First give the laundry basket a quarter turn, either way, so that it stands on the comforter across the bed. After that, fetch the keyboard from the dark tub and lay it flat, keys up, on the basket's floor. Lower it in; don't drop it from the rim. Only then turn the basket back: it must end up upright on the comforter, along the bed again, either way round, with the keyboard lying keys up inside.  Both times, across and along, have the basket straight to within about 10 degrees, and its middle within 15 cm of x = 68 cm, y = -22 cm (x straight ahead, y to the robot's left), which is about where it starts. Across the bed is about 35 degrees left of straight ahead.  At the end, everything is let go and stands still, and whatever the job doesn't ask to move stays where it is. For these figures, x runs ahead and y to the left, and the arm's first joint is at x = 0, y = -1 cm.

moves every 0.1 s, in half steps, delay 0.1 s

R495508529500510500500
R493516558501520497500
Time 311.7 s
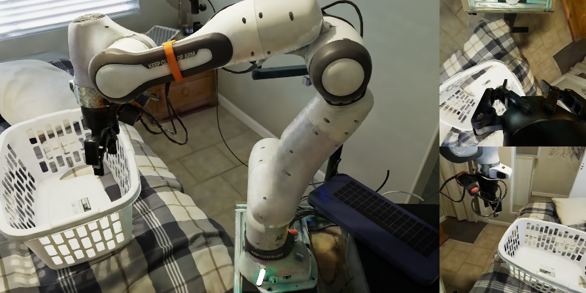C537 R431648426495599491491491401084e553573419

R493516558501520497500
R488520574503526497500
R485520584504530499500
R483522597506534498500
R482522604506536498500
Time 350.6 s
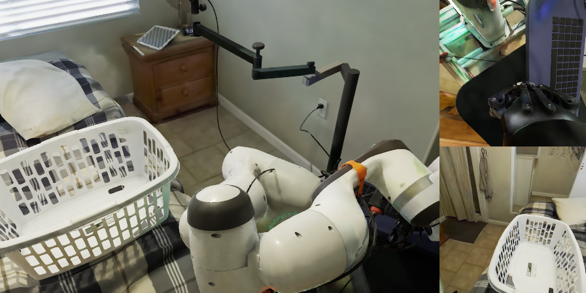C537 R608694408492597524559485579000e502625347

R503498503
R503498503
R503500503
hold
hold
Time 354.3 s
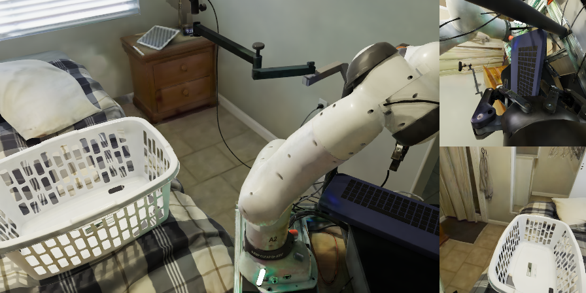C537 R621673455452557433533582547084e587592417

R512496509491504505500
R512496504493504505500
R514496497495504504500
R513494495497504503500
R513494495
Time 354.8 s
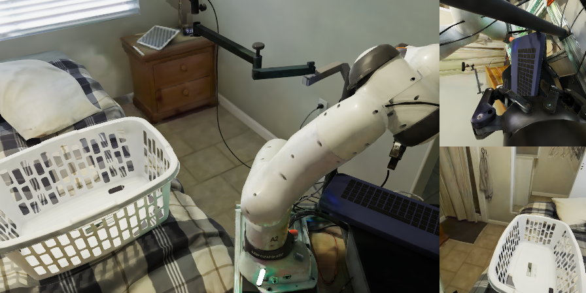C537 R620673457452555432532584544084e589595419

R513494495
R511496496
R510500499
R506502500
R504500501
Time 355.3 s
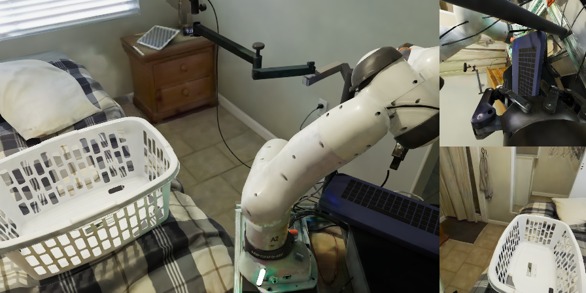C537 R621672457449553432532585543084e590596419

hold
R503498497
hold
hold
hold
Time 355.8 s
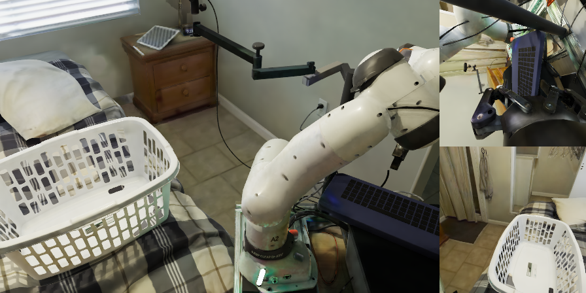C537 R622673457450553432532585543084e591597420

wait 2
R492524496493498505500
R487550494488498508500
R482578491481498513500
R478598493478498516500
R479588495480498516500
R475580490484500514500
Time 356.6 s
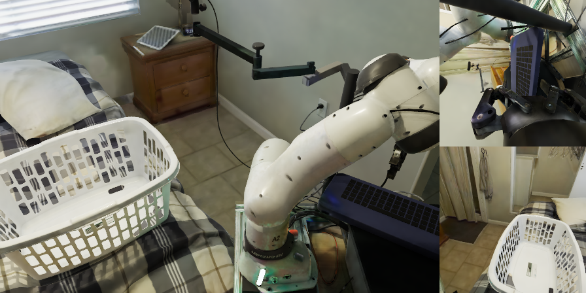C537 R621681455448545427527589536084e595602423

R476564485487500511500
R479552482488502508500
R481542481492502507500
R480530479493500505500
R480522479
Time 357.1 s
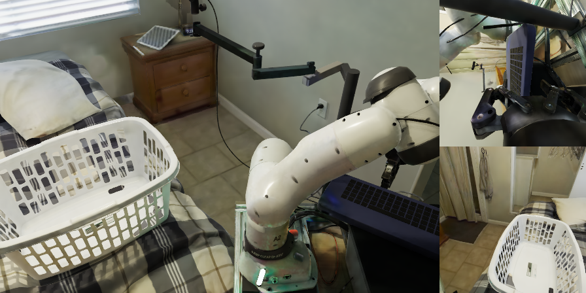C537 R617692453446536424521593529084e600610424

R480516479
R480512479
R481514477
R481514477
R481514477
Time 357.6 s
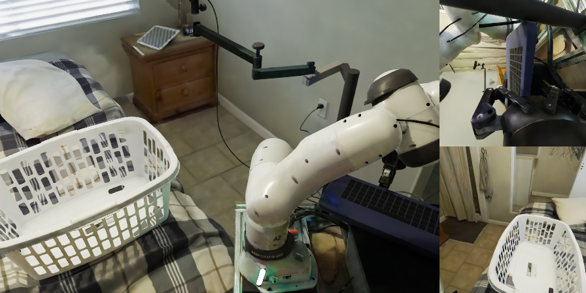C537 R615694450446533423519595527084e601611423

R483514483503502497460
R487512488505502496460
R489510493505502496460
R492510494505500496460
R492508496505500496460
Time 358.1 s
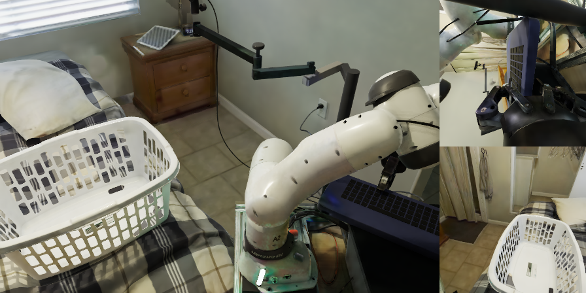C537 R614695448445531423518595526056e601610422

R490508497505500496460
R492506496505500496460
R494506496503500497464
R494508496503502497464
R494508496502502499464
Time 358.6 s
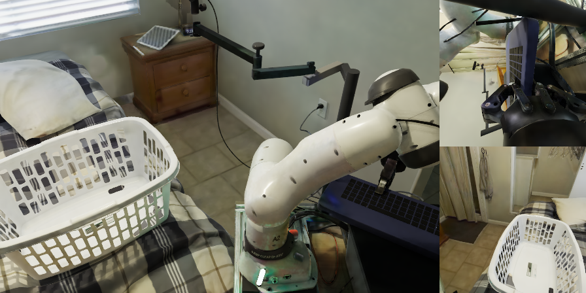C537 R614695448446533423520594527035e600609421

R494510496
R494510496
R494510496
R494510496
R494510496
R494510496
R494510496
R494510496
R494510496
R494510496
R494510496
R494510496
R490490489
R486470484
R479444476
R474418469
R479396465499502503466
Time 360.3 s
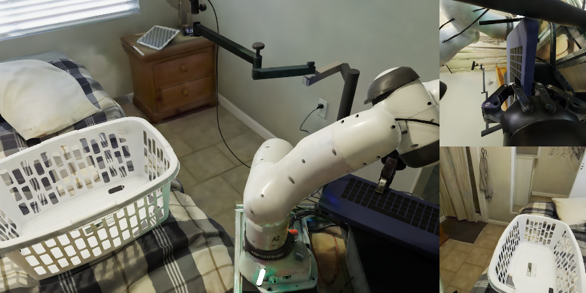C537 R613692448447536424521593529033e599607419

R485380463498502505467
R500374464496502506469
R515376471496502508473
R524378479494502508474
R530372483493502511474
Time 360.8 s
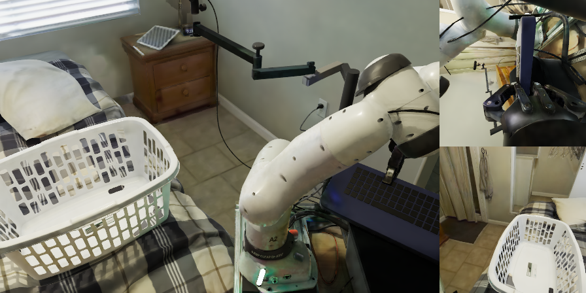C537 R614678443448539424524592531025e592598415

R521390488493502511474
R512412492493500511490
R502432493493500509490
R497442492491500510490
R497444492491500510490
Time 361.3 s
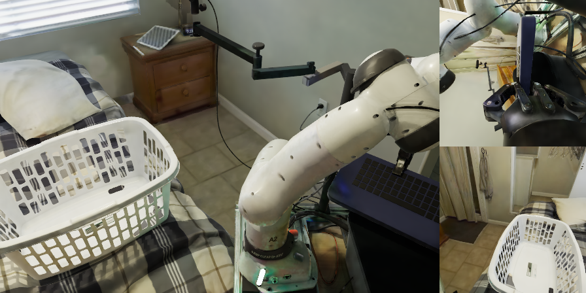C537 R618670443447540425524592531025e590595416

R497444492491500510490
R498448494493500509490
R497458497494500506490
R495470498494500506490
R493484498
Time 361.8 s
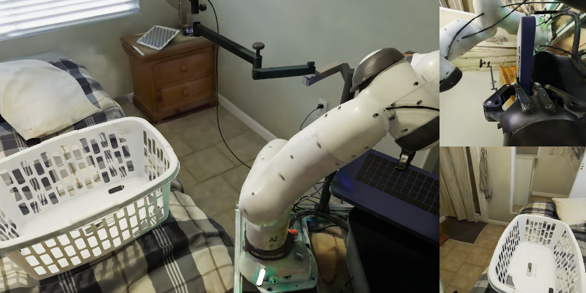C537 R618665442446536424521593529025e590595416

R493496498
R495502498
R499506496
R499506496
R499504498
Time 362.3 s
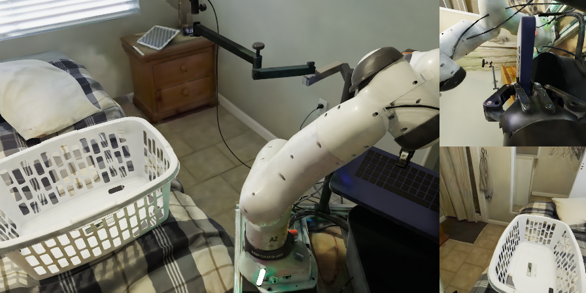C537 R618663442446534423520594528025e589595417

hold
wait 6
R501472485500490500490
R502440470498480501490
R502398453498470501490
R505366437497460497490
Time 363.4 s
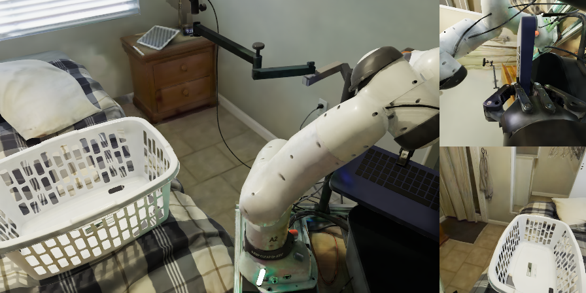C537 R617660441447533422517594529025e588593417

R506346434498462494490
R505336435499464492490
R505334447504472488490e368416493
R504334458510480486490e379430494
R503336480517490483490
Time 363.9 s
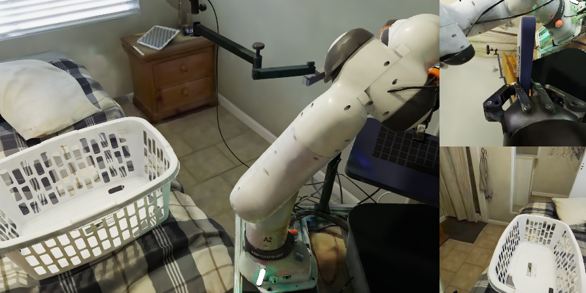C537 R617633433462538416513592536025e573582413

R503334497526500482490
R498340520535506479490
R490346537545510476490
R468360554550506474490
R450368564552500473490
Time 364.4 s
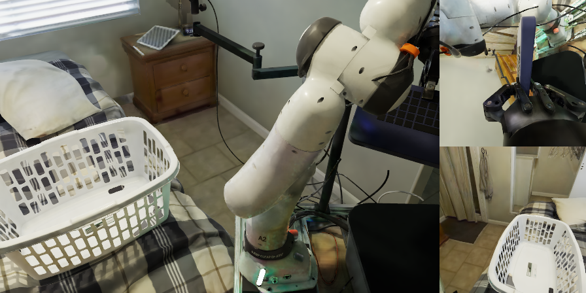C537 R615608435466553422520585549025e561575413

R441392561546494475490
R441416555539490478490
R442436546533488480490
R464458530526490484490
R460466525524490485490
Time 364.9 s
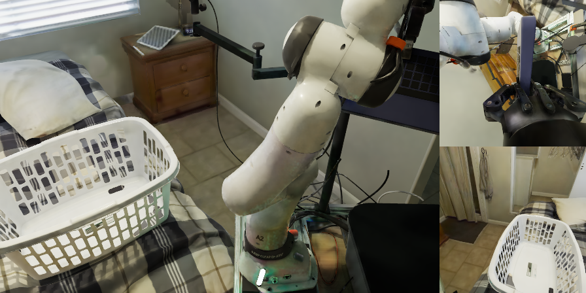C537 R600588448477574437523567570025e555573413

R455468522525488487490
R442466527528484488490
R454470520523488488490
R450472520522488490490
R443474520522488490490
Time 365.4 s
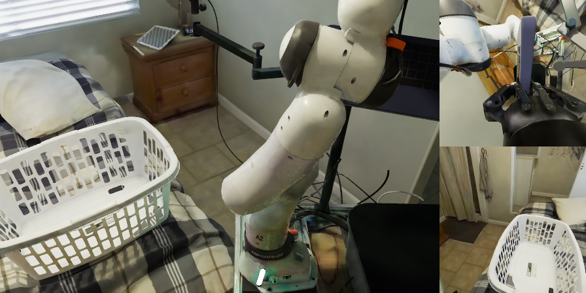C537 R589582454486580442516559579025e553573410

R434472523522486490490
R447476519520490491490
R442478516520490491490
R438480517521490493490
R426480518521490493490
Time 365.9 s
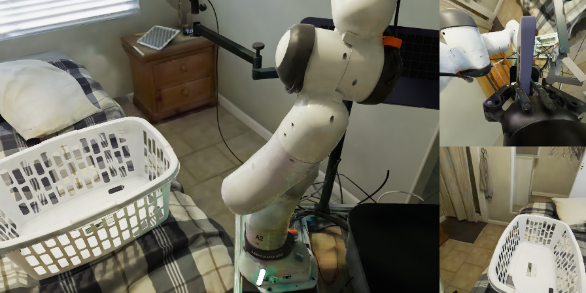C537 R576578458493584446508554584025e551573408

R441484514519494493490
R439484513517494494490
R434484512517496494490
R424482512517496494490
R438484509515498495490
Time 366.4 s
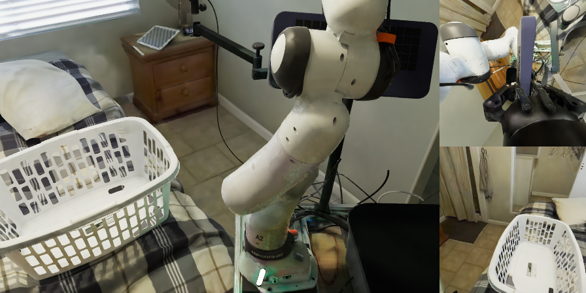C537 R562575461498587450500550587025e549572408

R435484508515500495490
R429484510515502495490
R419482511516502497490
R434484512513504495490
R431484514513506495490e468494499
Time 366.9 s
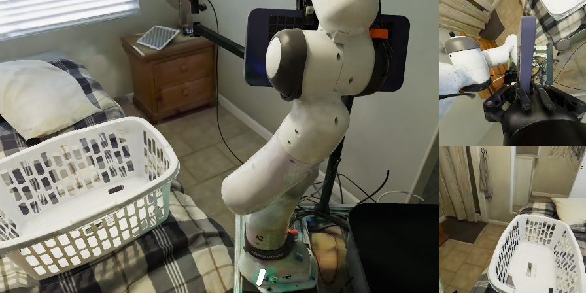C537 R547573462501588452495548588025e546572407

R426482513514506497490
R414480515514508497490
R431480516514508497490
R428480517514508497490
R423478516515510499490
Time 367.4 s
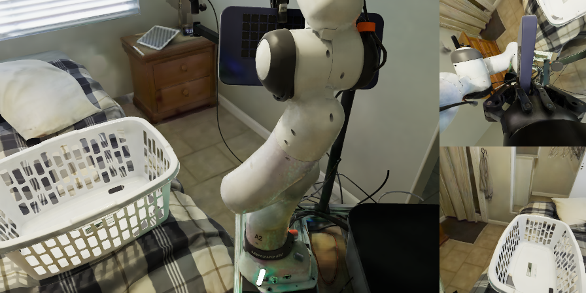C537 R533572461503588452494548587025e542571409

R410478517515510499490
R428478517515510499490
R423480516515510499490
R419482518515512499490
R408482515513512500490
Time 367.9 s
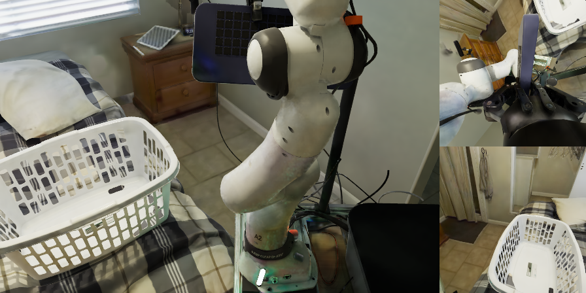C537 R518571461504587451493549587025e538570411

R424484518515512501490
R420486520513512502490
R414488520513512502490
R400488518514512504490
R416488519514512504490
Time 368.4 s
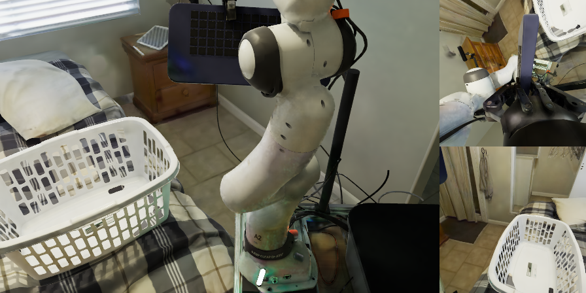C537 R504570460506586449494551586025e534569414

R414492520512512504490
R410494517510512505490
R400496516510512505490
R414494515512510504490
R412496514510510503490
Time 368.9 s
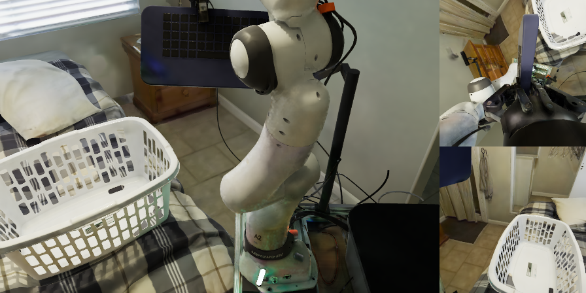C537 R489572459507585448493553585025e530569418

R407498512508510506490
R396502511506508506490
R411500512508508506490
R408504511506508504490
R405506508506506504490
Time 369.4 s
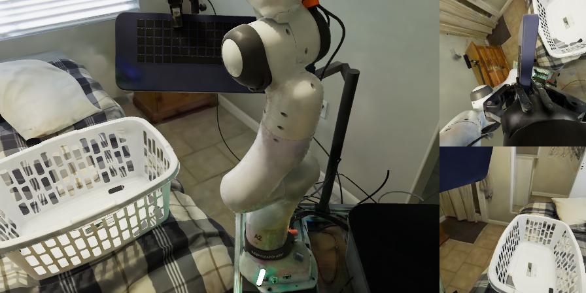C537 R475575459509583445492556583025e526569422

R394510506505506507490
R409504507506506506490
R409510507505506507490
R406512505502504506490
R398518504500502506490
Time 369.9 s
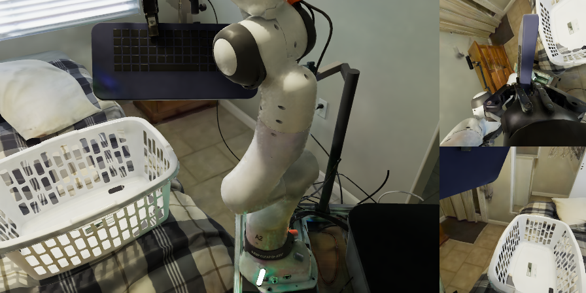C537 R461579458512580442489559580025e521570427

R413512505503504508490
R411516506503504508490
R409518507503502508490
R401524503502500506490
R415516505503502508490
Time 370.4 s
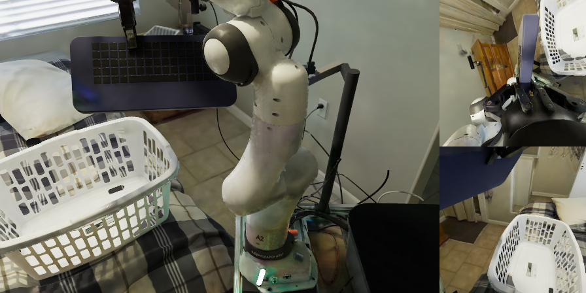C537 R448587457517577439484564575025e515572433

R413520505503502508490
R412524508505500507490
R406528510505498507490
R419520510506500506490
R418526514509500507490
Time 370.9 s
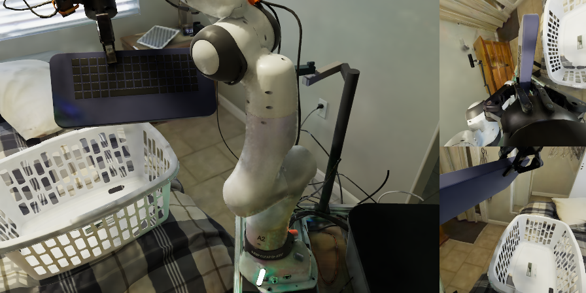C537 R436595455523574436479568570025e508575439

R418530520511500507490
R412536522513498508490
R427526521513498508490
R424530525514498510490
R423534527515496512490
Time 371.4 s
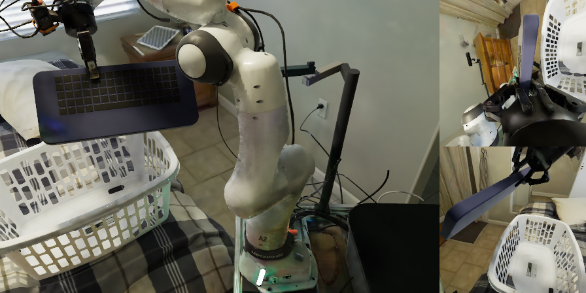C537 R424605455528572437475569568025e499580445

R416540532517494513490
R428528530515496514490
R427530532519496517490
R424532537521496518490
R421536541524494519490
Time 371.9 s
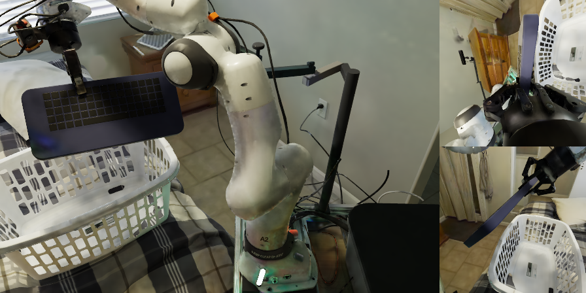C537 R414616457532574441470567567025e490587449

R432524535521496518490
R429526538522496520490
R426528543525496523490
R426528549526496525490
R433520545525496523490
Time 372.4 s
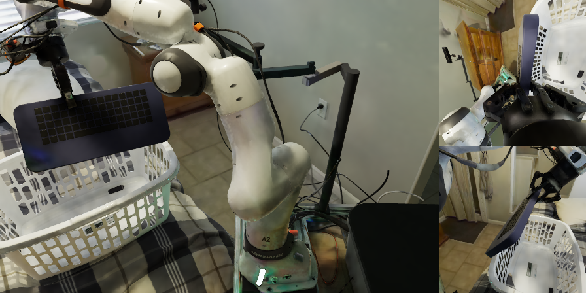C537 R404628461533579449463561570025e482592450

R441510542525498523490
R449502541523498524490
R454494539523500522490
R463488539520500521490
R466484537519502519490
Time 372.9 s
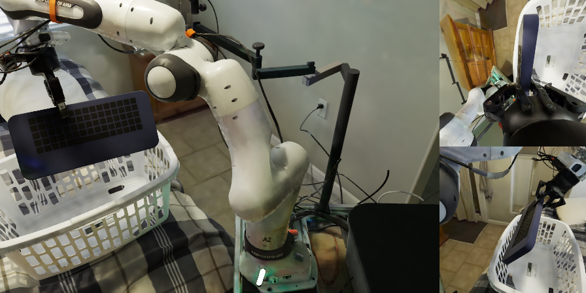C537 R396636464531584456457554572025e479595450

R468482535519502519490
R470482534519502519490
R471480533519502519490
R473482533519502519490
R477478531517502517490
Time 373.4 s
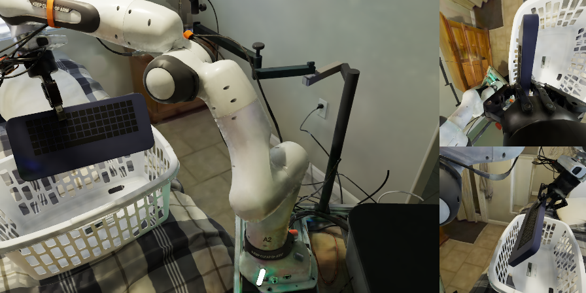C537 R393639466529587460454549574025e478596450

R483476529516502516490
R487472528514502514490
R488470527514502514490
R488470526514504514490
R488468526514504514490
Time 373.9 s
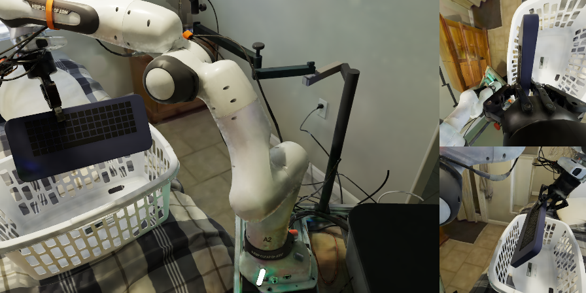C537 R392640467528588461453548574025e478596450

R493468522513502512490
R499472515509502507490
R503482509506502504490
R503494503
R503506501
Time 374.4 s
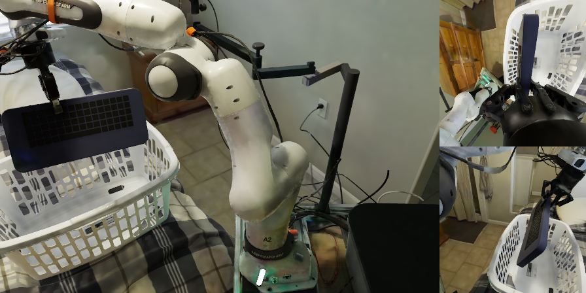C537 R390635470522592466452540578025e480594449

R500510500
R499510498
R499504498
hold
R497496499
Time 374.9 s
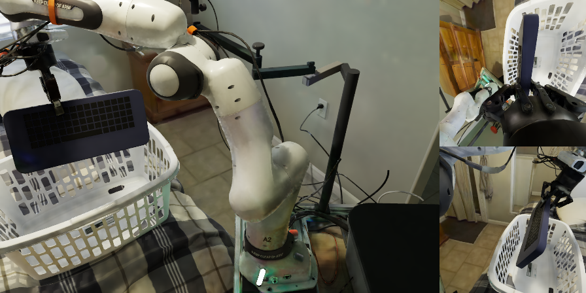C537 R391636470522592466452540578025e481593448

R497496499
R497496499
R497522499
R497550499
R500578500
R506596498499500496490
R511582496
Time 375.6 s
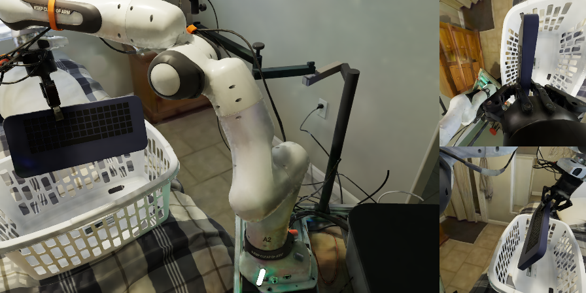C537 R389643470521592467452540578025e481592448

R513582495
R514582497
R514584497
R516590497501500497490
R516592497
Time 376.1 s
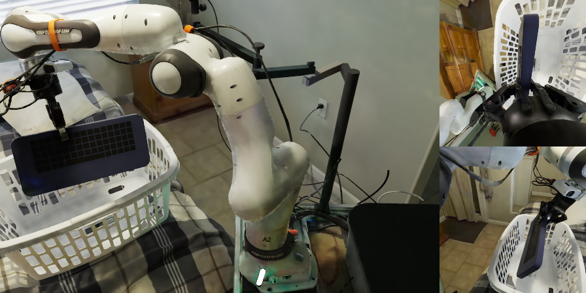C537 R388660470522591466453541578025e482592449

R516594497502500495490
R514566497
R512566498
R508572499
R506586500
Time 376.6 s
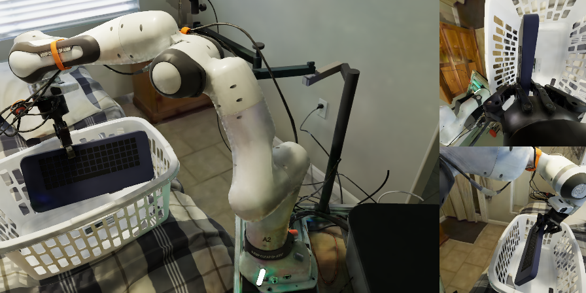C537 R390675470523591466454541579025e482592449

R506600500501500496490
R504606501
R502594499
R502594499502500495490
R501592497
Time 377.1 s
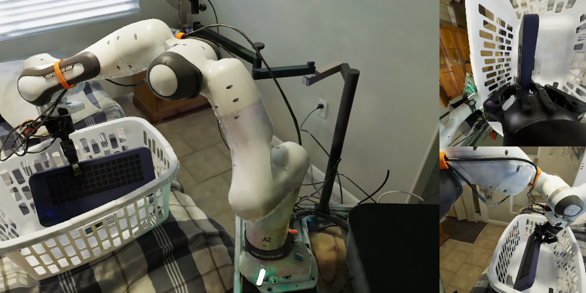C537 R390692471523591466455541579025e480594451

R501566496
R501564496
R501562496
R493558486
R484558474e466528489
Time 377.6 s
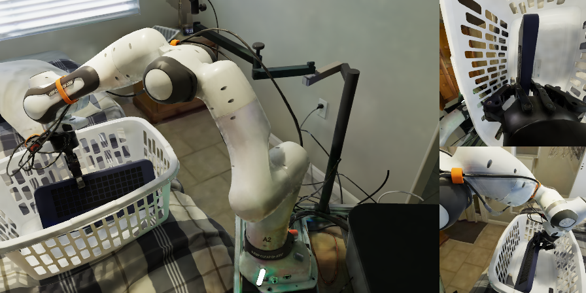C537 R390704471524591467456541580025e478598452

R479554463e463530485
R474552456
R473550452
R473550454
R475548460499504496490
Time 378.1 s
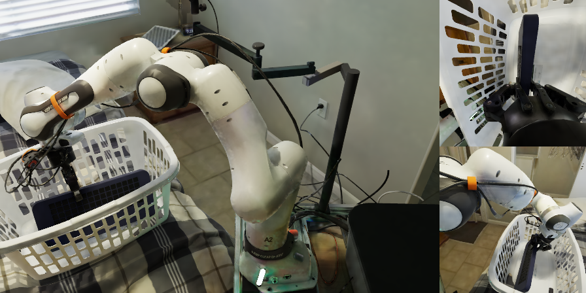C537 R387713466525592469453540579025e474601451

R474552462499506496490
R479546469499506496490
R482540479499506496490
R489528481497504497514
R493518481497504497514
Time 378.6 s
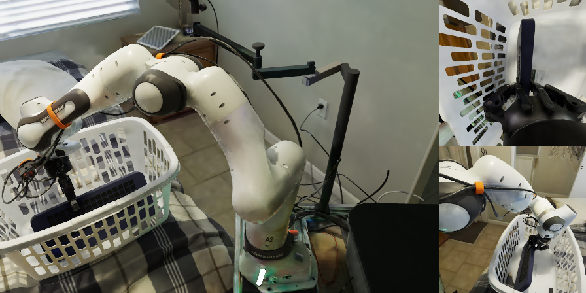C537 R385719461525592469453539579025e471604450

R496520478497504497534
R498522475497504497528
R500530475496504495538
R500538475496504495529
R495546485496504495525
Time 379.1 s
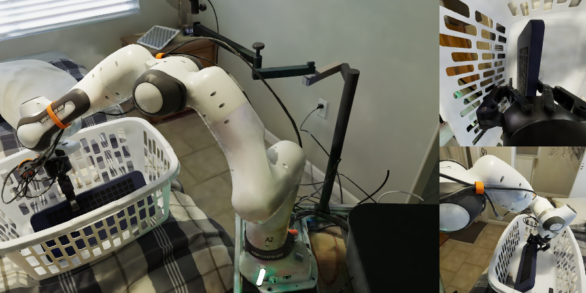C537 R385719461525592469453539579064e471604450

R492556494496504495516
R482566510497504497507
R474574524499504496500
R474584528497504497500
R474592528496502495500
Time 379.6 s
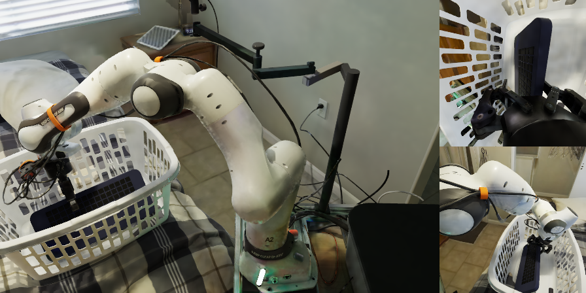C537 R383723464524592469454539580084e469607451

R480598526496500495500
R483602523496498495500
R487604517495496493500
R489604512495496493500
R494598508497496492500
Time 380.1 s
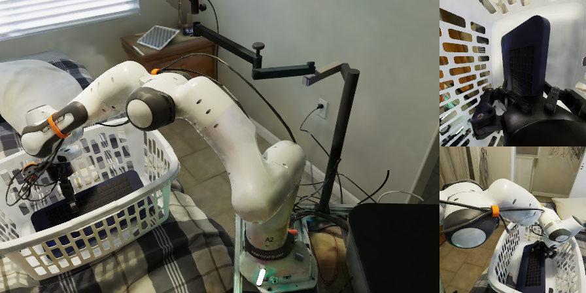C537 R379733471522592468455538581084e465618455

R498590505497496492500
R499578504497496492500
R499568504497496492500
R498558507500496494500
R499550509502496495500
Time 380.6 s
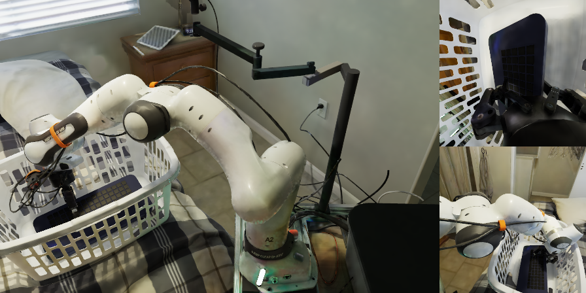C537 R376743475522592468455539581084e462627457

R498542507504496494500
R499536503502496495500
R499532503505496496500
R499532503505496496500
R498532505506496498500
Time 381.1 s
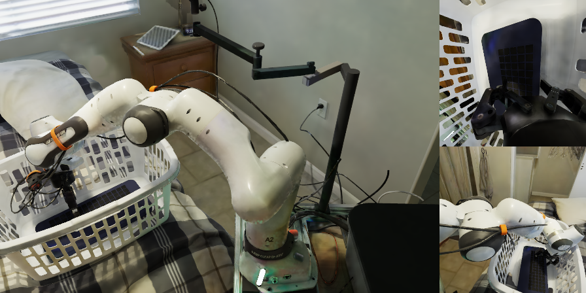C537 R375746478521593470455537581084e461630457

R498534507506496498500
R499536504505498496500
R501536504505498496500
R501536502505498496500
R500538500
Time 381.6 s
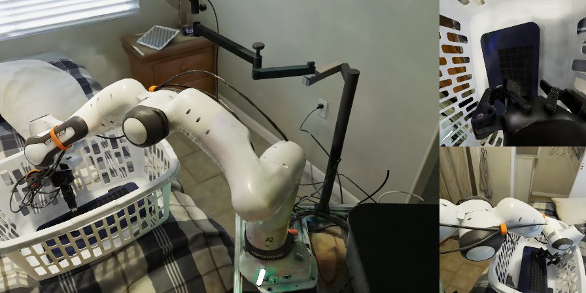C537 R374745479521593471454535581084e461631457

R500538500
R502538499
R501536497
R499530498
R497520499
R498508501
